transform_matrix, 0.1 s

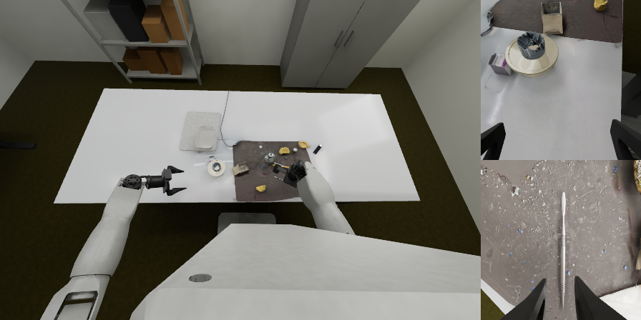R 356 -204 56, 1 3 -100, 91 -41 -1, 24. L 327 356 135, 21 -79 -58, -96 -27 1, 89. Base. Head 0 69. Camera 159 62 894, 35 0 -94, 2 -100 0
right matrix: 0.413 0.911 0.007 0.356 0.910 -0.413 0.030 -0.204 0.030 -0.006 -1.000 0.056; gripper: 0.024
left matrix: 0.161 -0.964 0.213 0.327 -0.554 -0.266 -0.789 0.356 0.817 0.009 -0.577 0.135; gripper: 0.089
base: 0.000 0.000 0.000
head: 0.000 1.205

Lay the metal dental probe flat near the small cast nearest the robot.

right matrix: 0.410 0.912 0.005 0.355 0.912 -0.410 0.028 -0.215 0.028 -0.007 -1.000 0.036; gripper: 0.023
left matrix: 0.162 -0.963 0.213 0.327 -0.554 -0.268 -0.788 0.356 0.817 0.010 -0.577 0.134; gripper: 0.090
